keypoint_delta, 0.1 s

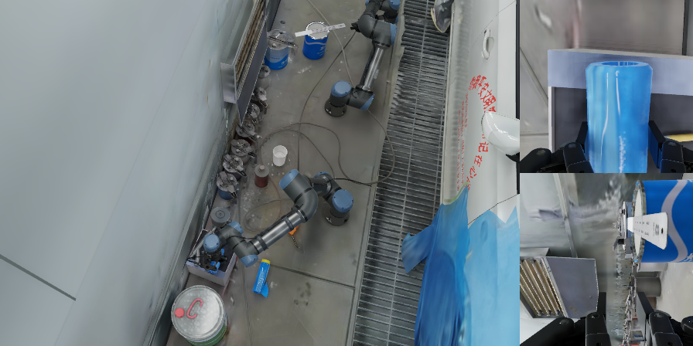R 668 2235 2249, -96 -2 -28, -2 100 -1, 28. L -185 2273 646, -1 100 0, -96 -1 28, 53. Camera 2482, 2 89 45, 100 -2 0

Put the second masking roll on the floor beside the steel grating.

R500500500500496500500505500 L505476496538501489460501511
